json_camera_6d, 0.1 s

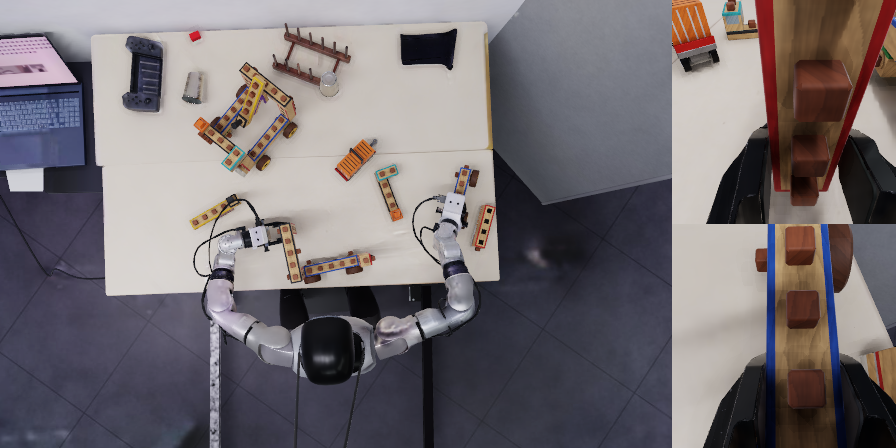R 355 -61 1441, 37 -60 70, 93 24 -29, 31. L -139 18 1426, 94 -21 28, 22 98 -2, 31. Camera 1505, 0 -5 -100
{"right": {"position": [0.355, -0.061, 1.441], "rotation": [-0.003, -0.760, -0.650, 0.928, 0.241, -0.285], "gripper": 0.031}, "left": {"position": [-0.139, 0.018, 1.426], "rotation": [0.264, -0.083, -0.961, 0.220, 0.975, -0.024], "gripper": 0.031}}

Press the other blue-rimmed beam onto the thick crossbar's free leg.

{"right": {"position": [0.344, -0.059, 1.393], "rotation": [-0.110, -0.771, -0.627, 0.961, 0.079, -0.265], "gripper": 0.000}, "left": {"position": [-0.139, 0.018, 1.426], "rotation": [0.264, -0.085, -0.961, 0.220, 0.975, -0.026], "gripper": 0.000}}
